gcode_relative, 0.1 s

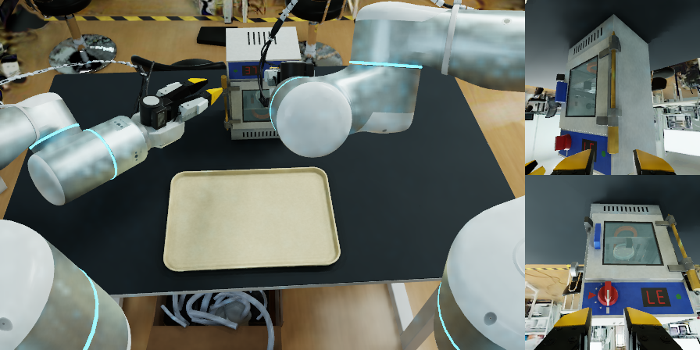R 817 -52 260, 81 1 -59, -1 100 0, 30. L 830 108 216, 72 -67 -20, 68 73 0, 35. Camera 76 26 857, 62 -3 -79, -4 -100 1

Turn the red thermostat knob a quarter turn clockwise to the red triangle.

T1 G91 G1 X2.6 Y-1.4 Z-3.7 A0.0 B0.0 C-0.2 S24.7
T2 G91 G1 X0.0 Y0.0 Z0.0 A0.0 B0.0 C0.0 S35.5
